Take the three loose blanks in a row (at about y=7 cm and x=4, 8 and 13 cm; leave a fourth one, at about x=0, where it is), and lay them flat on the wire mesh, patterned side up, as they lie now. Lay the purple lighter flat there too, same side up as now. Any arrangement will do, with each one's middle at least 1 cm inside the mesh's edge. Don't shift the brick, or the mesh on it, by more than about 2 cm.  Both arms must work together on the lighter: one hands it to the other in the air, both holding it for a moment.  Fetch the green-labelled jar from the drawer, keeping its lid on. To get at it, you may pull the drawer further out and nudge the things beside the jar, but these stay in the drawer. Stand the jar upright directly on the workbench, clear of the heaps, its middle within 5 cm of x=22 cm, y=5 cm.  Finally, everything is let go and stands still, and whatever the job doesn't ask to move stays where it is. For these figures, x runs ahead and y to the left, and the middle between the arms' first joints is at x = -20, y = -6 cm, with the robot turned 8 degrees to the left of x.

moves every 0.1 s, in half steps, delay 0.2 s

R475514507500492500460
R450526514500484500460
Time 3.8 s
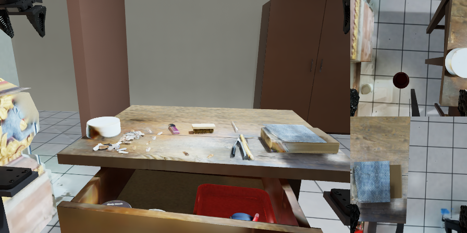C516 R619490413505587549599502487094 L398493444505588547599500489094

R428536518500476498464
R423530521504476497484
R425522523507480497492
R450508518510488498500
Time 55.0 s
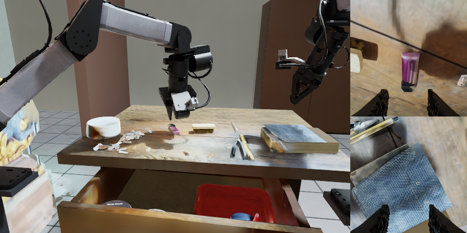C516 R588537427469593519556502583039 L503557445496595530404505472039

R501502504
R499502504
R499502504
R499502504
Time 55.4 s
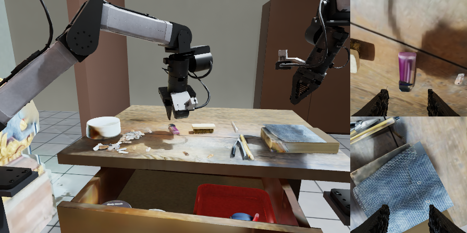C516 R588537427468593519556502583039 L502556445495595529404504472039

R501502504
R501502504
R501502504
R501502504 L503520504500502498500
R501502504 L505536505500506498500
R501502504 L505540505500506498500
L505544507502506498500
L510540510501506496500
L508536511501504496500
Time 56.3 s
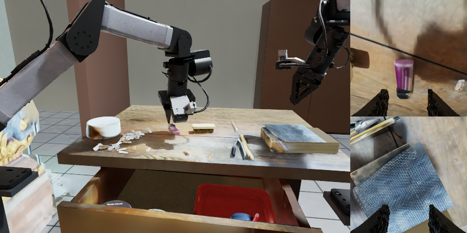C516 R588537427468593519556502583039 L502560444495596529404502474039

L508532511
L506534509
L502536508
L501538506
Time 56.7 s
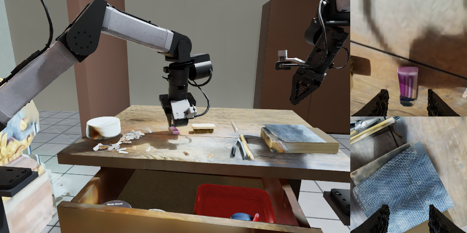C516 R588537427468593519556503583039 L503563445496595530403504476039

L499540506
L501540506
L501534506
L499528504
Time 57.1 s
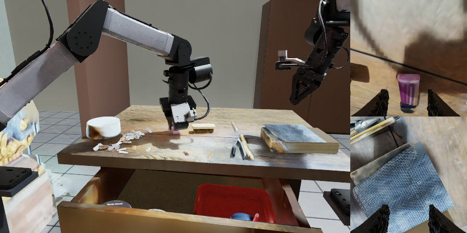C516 R588537427468593519556503583039 L503565445496595530403504476039

L499524504
L499522504
L499518504
L499518504
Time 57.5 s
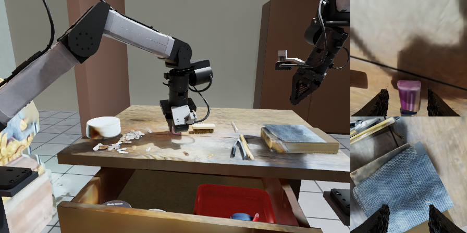C516 R588537427468593519556503583039 L503567445497595530403504476039

L497518505
L497514505
L498508502
L498504502
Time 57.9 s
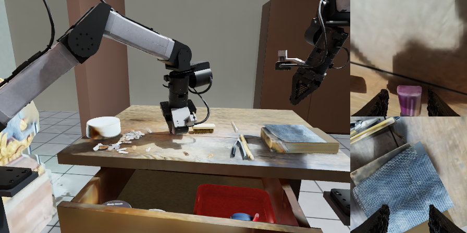C516 R588537427468593519556503583039 L503568445497595530403504477039

L498504500
L498504500
L496504501
L496504501
L496504501
L496504501
L496504501
L496504501
L496504501
L496504501500500502472
L496504501500500502472
L500504500500500500485
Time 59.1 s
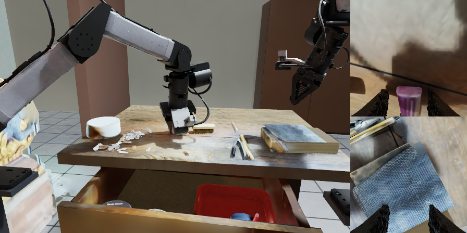C516 R588537427468593519556503583039 L503568446496595530403504476026

L501506496498502500491
L502506498498502500491
L501506496498500500491
L497480493
L490454488498498498490
L488434482497486494490
L485416476494474491490
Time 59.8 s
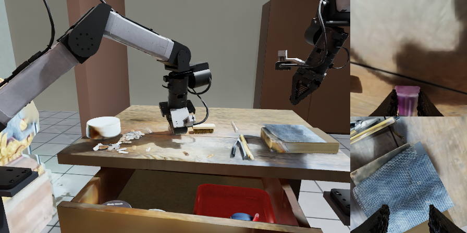C516 R588537427468593519556503583039 L503568446496595531403504477021

L485410472491460487490
L490406471493450483490
L503404475494444479490
L508406476495442476490
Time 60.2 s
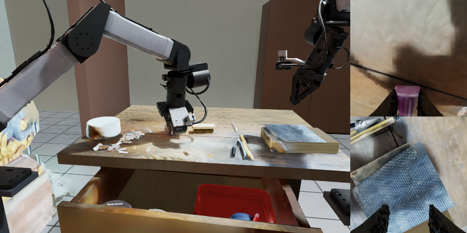C516 R588537427468593519556503583039 L500567444492596526407502464021

L510412476495442474490
L503424473494440477490
L503424473494440477490
L508420476495440476490
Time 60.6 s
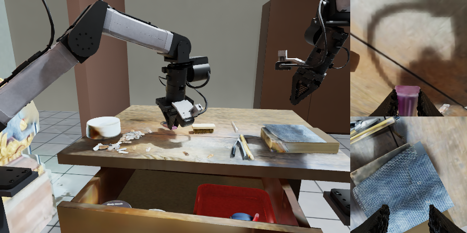C516 R588537427468593519556503583039 L500564441493598521419507441020

L512416477495440474490
L512412479497440474490
L510414478497440474490
L510412478497440474490
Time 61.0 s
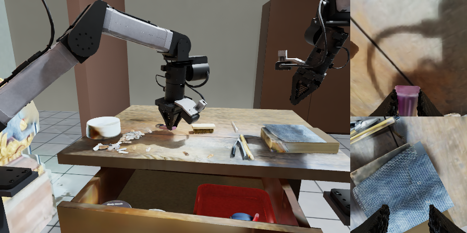C516 R588537427468593519556503583039 L500563439494599516438508422020

L512408477497440472490
L510406476497438472490
L508408476495438473490
L505412473495440474490
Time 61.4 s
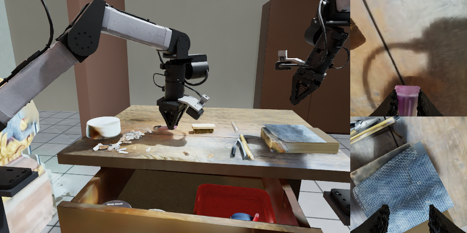C516 R588537427468593519556503583039 L501561437497599512462510408020

L505418473493440475490
L507422472493440475490
L510420476495440474490
L514420477495438473490
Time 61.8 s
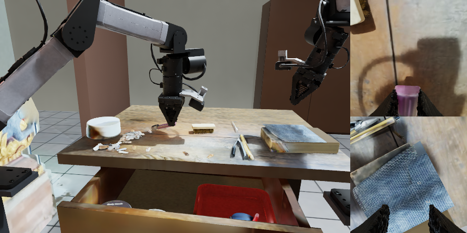C516 R588537427468593519556503583039 L501558435500600508489508401020

L517418481497438472490
L519420482497438472490
L521420482497440474490
L521422482495440474490
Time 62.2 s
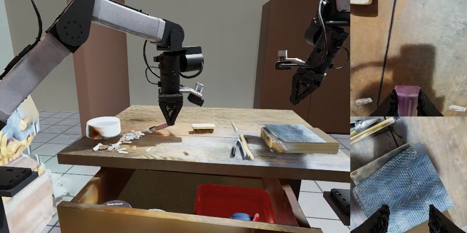C516 R588537427468593519556503583039 L500557432503600504517504401020

L521424482495440474490
L521424480494438477490
L521424480494438477490
L521424480492438477490
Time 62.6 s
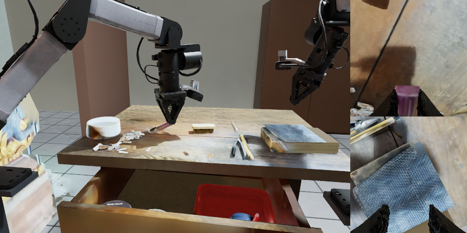C516 R588537427468593519556503583039 L501556430505600501543499410020

L521424480492440479490
L523424479492440479490
L520426478490440481490
L520426478488440482490
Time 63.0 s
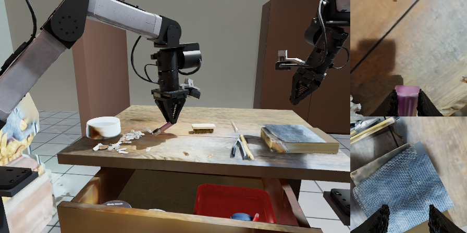C516 R588537427468593519556503583039 L502555429508600498566493425020

R473496487504504501510 L520428476489440484490
R446492476507506503510 L518426476489442484490
R424490464511510502506 L516426477489446484490
R417482459515514503500 L514428477491452483490
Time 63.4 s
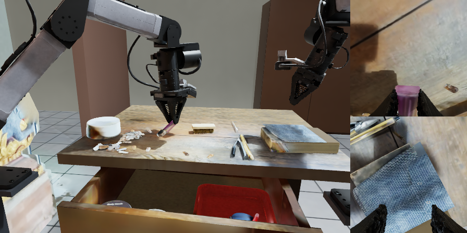C516 R585538426468593519556503583048 L503555427510599494583488446020

R424478464516520501500 L514428479491456485490
R456484482514520499500 L517428484497468484490
R458490484514522499500 L518428486497468484490
R454492482516524499500 L518428486497468484490
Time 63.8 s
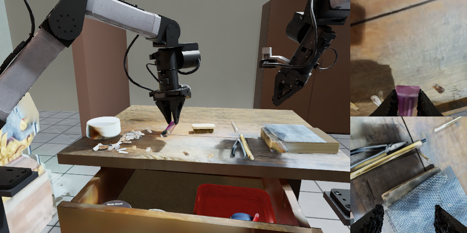C516 R570535419465591523556501583049 L503554425512599490592486465020

R437490471516522499500 L517428484495464485490
R454484482516520499500 L518428486497472484490
R459484488518524501500 L518430486497470484490
R457486486518526501500 L518430486497468484490
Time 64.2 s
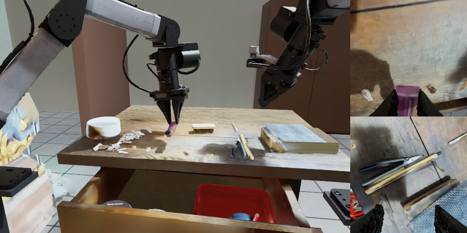C516 R559534413465590528559498581049 L504554424513598488596485478020

R441486477520524500500 L515430485497464484490
R457484488518522501500 L518428486499472484490
R460484493521526502500 L518428486499470482490
R456482494521528502500 L520428488497468482490
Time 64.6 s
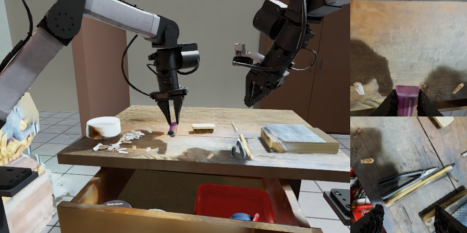C516 R548533407466588532561495579049 L503554423514598487599485492020

R440480485523528504500 L520430486495464483490
R456482494521526504500 L520430488497472484490
R457480500523528506500 L518430488497470484490
R449478502523530506500 L518430486497468484490
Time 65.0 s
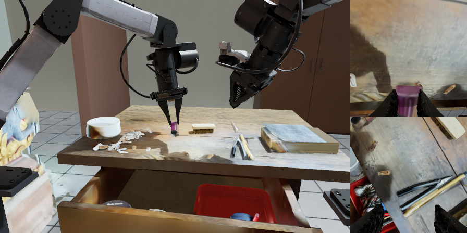C516 R539532401467587538565492576049 L504554422517597485598484506020

R432476495525528505500 L517430484495464485490
R446472504523524506500 L520428488499472484490
R447466510526528509500 L522428486497468482490
R447466512527528511500 L521430484495464483490
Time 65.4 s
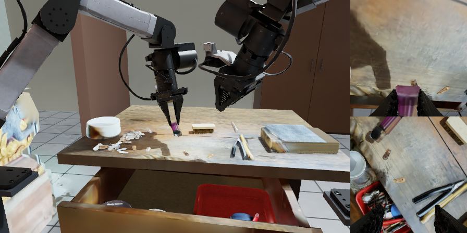C516 R529533396471585543568487572049 L504554421519597484597485520020

R447470508524524510500 L519430484495466483490
R452480517524524510500 L521428484495462483490
R463486530524524510500 L523428483495462483490
R468488533524522510500 L523430483495466485490
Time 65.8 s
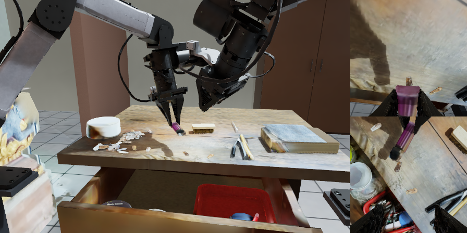C516 R521532394473583549573484567049 L504554420522596484592485536020

R474490534522518510500 L524430487497472484490
R480486534521516512500 L522432488499480484490
R482484536521516512500 L518432488501484484490
R486488535520514510500 L518430488501488484490
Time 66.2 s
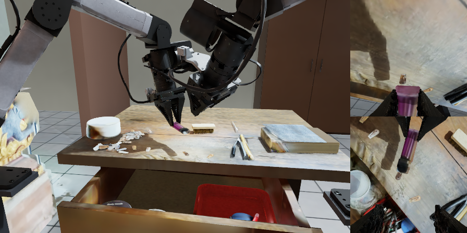C516 R518535396475581554576482563049 L504553420524596484586486549021

R490494532518514507500 L518430488503490483490
R492496532518512507500 L518430488503490485490
R496496531517512505500 L518432488503490485490
R499492529515512505500 L518432488503492485490
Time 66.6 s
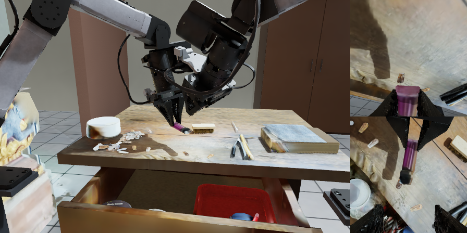C516 R515535398474579556577482561049 L504553420526595484584487553021

R503492524515512503500 L517432491503494485490
R504492522513510504500 L516432489503496485490
R506492519513510504500 L516432489503498485490
R506492521513510504500 L515436491504500487490
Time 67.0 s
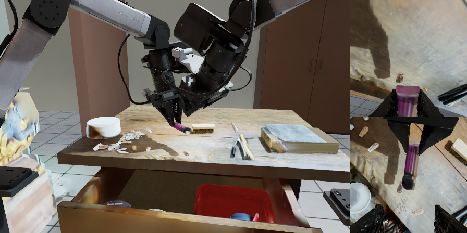C516 R514536399473578557578482560049 L505553420526595484582487556021

R508492519513510502500 L513452491504500489490
R509494517511510502500 L509474494
R510498510508508500500 L506488499
R507500507506506499500 L502496502
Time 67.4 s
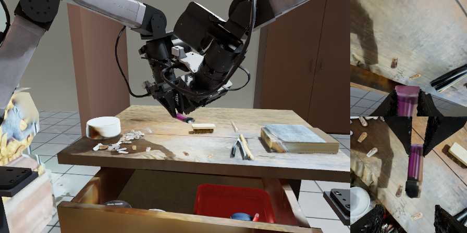C516 R514535400473575560579482558049 L506545418532594486581481556021

R505500503 L503498504
hold
hold
hold
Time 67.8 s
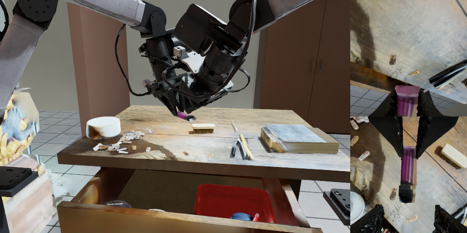C516 R515534402475573563581480555049 L507544418533593486580480556021

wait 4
R496516511
R492528520498502500500
R488534523
R490534524500502500500
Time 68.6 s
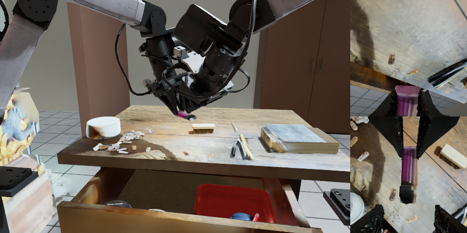C516 R515536402476573564581480554049 L507544418533593486580480556021

R490526522
R488520521
R487516519500500502500
R489516516
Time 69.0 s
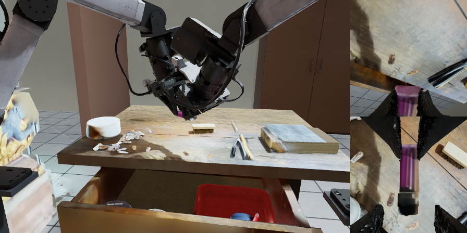C516 R514540405477573564583480552049 L507544418533593486580480556021

R490516514
R491516516
R491514516
R492512512
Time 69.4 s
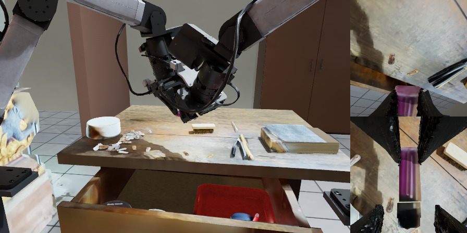C516 R513543407478573565584480551049 L507544418533593486580480556021

R493508507
R493506503
R494506503
R494506501
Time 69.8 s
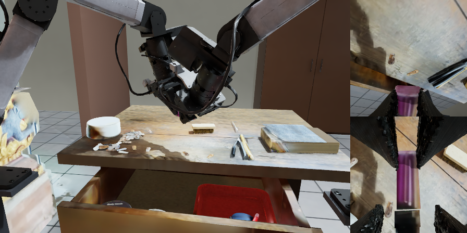C516 R513543409478572565584480551049 L507544418533593486580480556021

R496504499
R496500499
hold
hold
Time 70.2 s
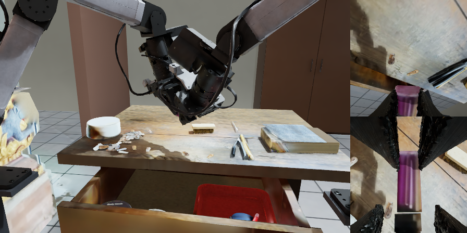C516 R513544409477573564583480552049 L507544418533593486580480556021

hold
hold
R498498500500500500460
R500498500500500500460
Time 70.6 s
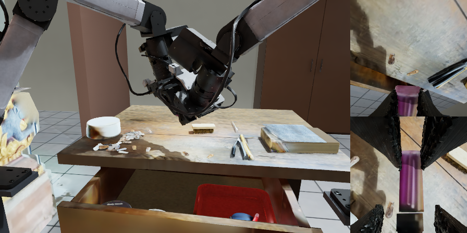C516 R512545409477573564582480553049 L507544418533593486580480556021

R500498500500500500479
R498498500500500500489
R498498500500500500489
R498498500500500500489
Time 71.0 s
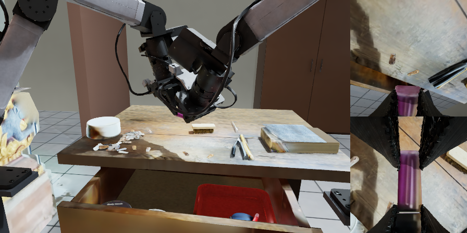C516 R512545409477573564582480553022 L507544418533593486581480556021

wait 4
L500500500500500500527
L500500500500500500527
L500500500500500500518
hold
hold
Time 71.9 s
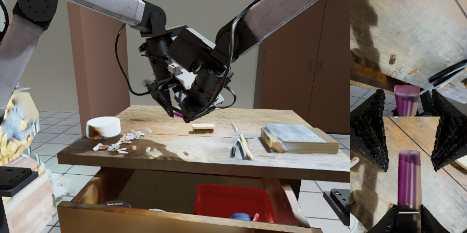C516 R512544409477573564583480553022 L507544418533593486581480556046

hold
L486482513
L472464526
L459454522502510500500
L446454516504520499500
R531498502498494502490 L441464489508534498500
R560496507496490503490 L441464467511544496500
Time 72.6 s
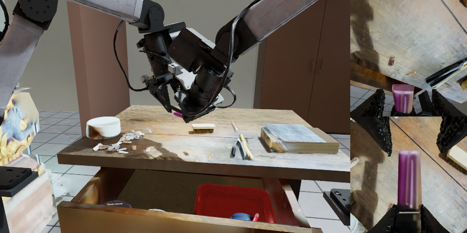C516 R512544409477573564583480553022 L503542423532594487581481555046

R587496508495484505490 L447468455511546494500
R589484507498480509490 L451478456511544496500
R576478506500476512490 L458490459509542496500
R543482502502478512490 L465494466508532498500
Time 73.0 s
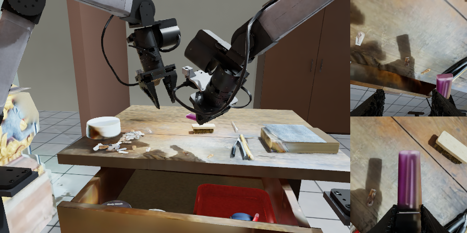C516 R526546411477577560581481556022 L497538420531594486589476538046

R543488500500476510490 L469492467507532497500
R551492500500474510490 L471490467509532494500
R571492501498474511490 L466490462511536494500
R553488498500476510490 L474488468511530494500
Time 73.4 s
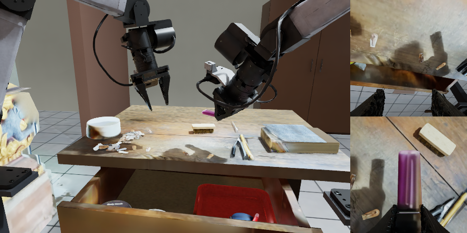C516 R536544412470577556577485562022 L492540416528595484594477525046

R544488496500472510490 L476488472513532491500
R551496490498470509490 L476490472513532493500
R571502488496470509490 L470494469513536493500
R554502484497474507490 L477492474513530493500
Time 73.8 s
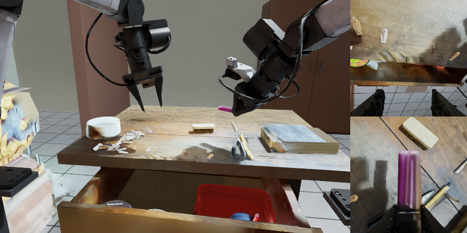C516 R548542416464576554574488566022 L488540412526595483596476512046

R547504479495470507490 L477492474513530493500
R550508476493466505490 L475494474515532493500
R570508481491466508490 L472496471515536493500
R548504476495470507490 L475494478515530493500
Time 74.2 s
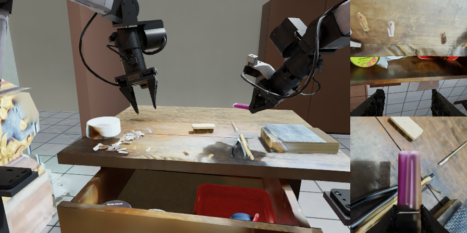C516 R560541418459576550570491571022 L485540408525595482597474498046

R540500476496466509490 L478496480515530493500
R541498480498464511490 L478500480515532493500
R559496489496464511490 L473502475517536493500
R536498487498468511490 L478500480515530493500
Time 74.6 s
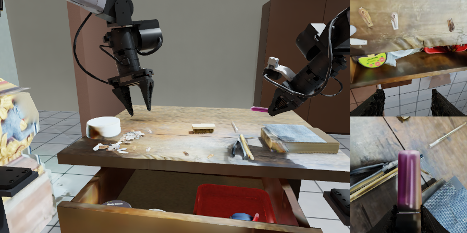C516 R573543418454577544565495576022 L482541404524595482595473485046

R527510483496466511490 L478500480515532491500
R531522480496464513490 L480504479517534491500
R544528485494468513490 L475508476517536493500
R542534486494468513490 L474512470519542492500
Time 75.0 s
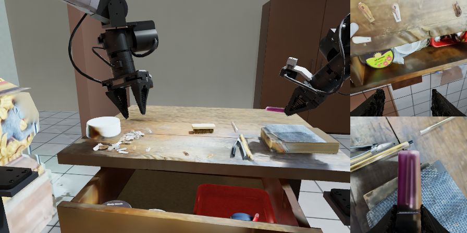C516 R584544420450578538557497582022 L479542400523596482592473471046

R530536484497468515490 L474516470521548492500
R506522480499472515490 L471522467523554492500
R490508480501480514490 L474526468522556490500
R478492480501486514490 L476530470522556490500
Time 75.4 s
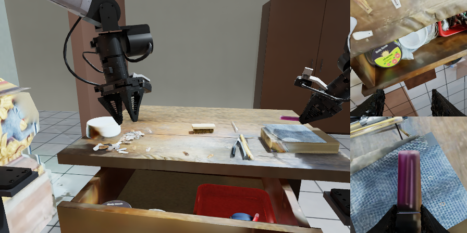C516 R594552421446578531549500587022 L475545394520596483583474451046

R477490484498490513490 L481532473522556488500
R479490484496494513490 L485536472524556487500
R479492484496496513490 L487538474524556487500
R481494485496498511490 L489540476524556487500
